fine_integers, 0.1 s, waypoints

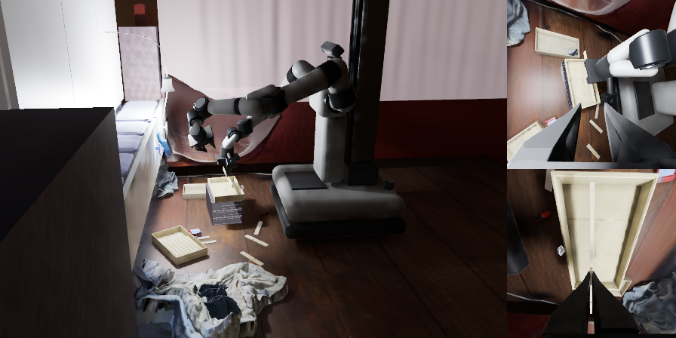R 404 -132 183, 0 -4 -100, 99 12 0, 2. L 482 -40 341, -42 -52 -75, -90 10 43, 36. Camera 514 1790 913, -11 -93 -34, -99 12 0
40411,-13242,18341,20642,23305,-436,244,48185,-3964,34145,17321,-16851,834,3634

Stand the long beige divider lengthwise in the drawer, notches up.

40447,-12797,17779,20716,23063,-322,0,48192,-3943,34175,17356,-16824,804,3766
